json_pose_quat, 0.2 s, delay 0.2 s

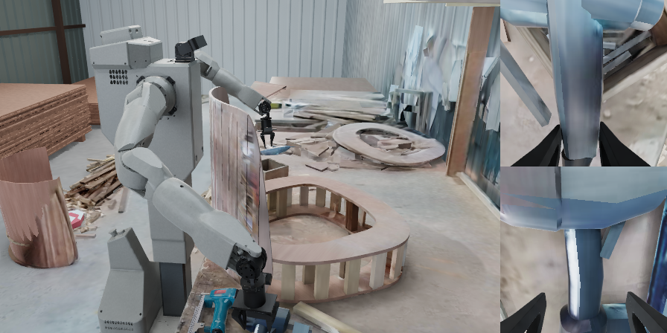R 470 -807 89, 6 11 -99, 98 -18 4, 65. L 391 569 157, 11 -24 -97, -98 -18 -7, 31. Camera 560 -1745 881, -11 93 -34, 99 12 0
{"right": {"position": [0.470, -0.807, 0.089], "rotation": [0.021, -0.764, -0.642, -0.059], "gripper": 0.065}, "left": {"position": [0.391, 0.569, 0.157], "rotation": [0.055, 0.760, -0.636, 0.120], "gripper": 0.031}}

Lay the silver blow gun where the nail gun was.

{"right": {"position": [0.449, -0.799, 0.117], "rotation": [0.036, -0.757, -0.651, -0.032]}, "left": {"position": [0.356, 0.606, 0.140], "rotation": [0.062, 0.778, -0.618, 0.100], "gripper": 0.000}}
